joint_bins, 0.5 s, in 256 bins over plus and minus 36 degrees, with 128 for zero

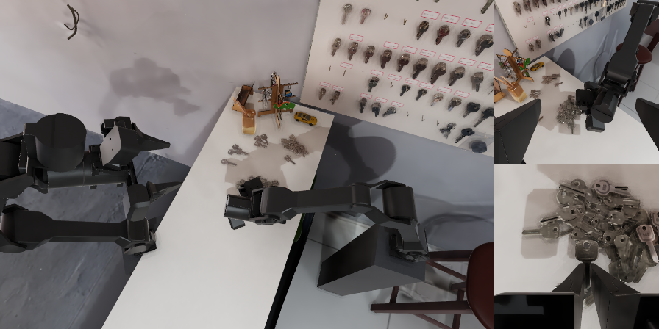R joints 11 121 90 -48 23 60, 111 47 44, 41 15 -90, 37 -93 2, 4. L joints -5 49 94 -75 -5 -4, 66 213 403, 33 -80 -51, -92 -38 1, 86. Camera -178 49 883, 46 3 -89, 3 -100 -2

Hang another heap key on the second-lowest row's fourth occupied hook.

81 103 120 125 126 108 0 128 128 128 128 128 128 255
